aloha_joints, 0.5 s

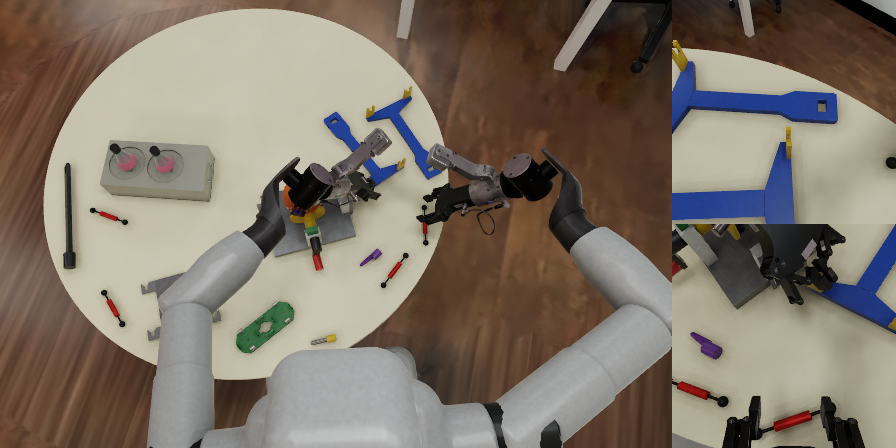R joints 75 62 -96 -79 56 22 52, 460 -239 86, 14 63 -77, 88 -44 -20, 51. L joints -61 6 74 -54 -46 41 -18, 554 -122 45, 31 -56 -77, -87 -49 0, 5. Camera 63 -4 1176, 33 -2 -94, -11 -99 -2
[-1.064, 0.101, 1.298, -0.939, -0.802, 0.716, -0.313, 0.07, 1.314, 1.084, -1.677, -1.386, 0.979, 0.388, 0.901, 0.72]

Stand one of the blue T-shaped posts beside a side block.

[-1.097, 0.134, 1.269, -1.017, -0.825, 0.791, -0.301, 0.00, 1.314, 1.084, -1.677, -1.386, 0.979, 0.388, 0.901, 0.72]
